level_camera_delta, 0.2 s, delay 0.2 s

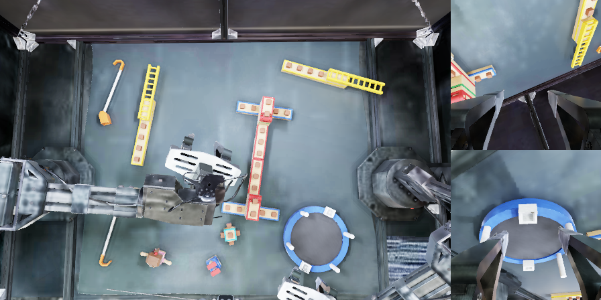R 196 778 -232, 12 96 24, -90 0 44, 53. L -54 669 93, -9 82 57, -92 -29 28, 49. Camera 853, -1 99 11, 100 1 0

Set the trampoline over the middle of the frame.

R506515499500497500501 L500500500500500500501
